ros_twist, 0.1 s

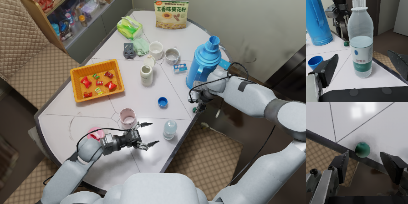R 486 -208 48, 2 7 -100, 100 -9 1, 55. L 324 4 137, 35 -89 -30, -93 -37 0, 82. Camera 76 17 1147, 37 0 -93, 3 -100 1

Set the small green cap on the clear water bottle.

right_twist: {linear: {x: 0.004, y: 0.004, z: -0.087}, angular: {x: 0.00, y: 0.00, z: 0.00}}
right_gripper: {position: 0.054}
left_twist: {linear: {x: 0.000, y: 0.000, z: 0.000}, angular: {x: 0.00, y: 0.00, z: 0.00}}
left_gripper: {position: 0.082}
